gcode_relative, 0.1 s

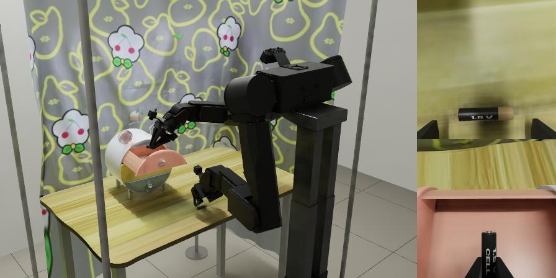R 471 250 243, 11 73 -68, 99 -14 1, 9. L 294 145 36, 48 -5 -87, -11 -99 -1, 63. Camera -940 1160 878, 72 -61 -34, -65 -76 0

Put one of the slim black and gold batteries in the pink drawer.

T1 G91 G1 X0.9 Y-0.8 Z-5.1 A-0.2 B-0.1 C-0.1 S0.0
T2 G91 G1 X1.7 Y0.2 Z-4.0 A0.0 B0.0 C0.0 S65.1
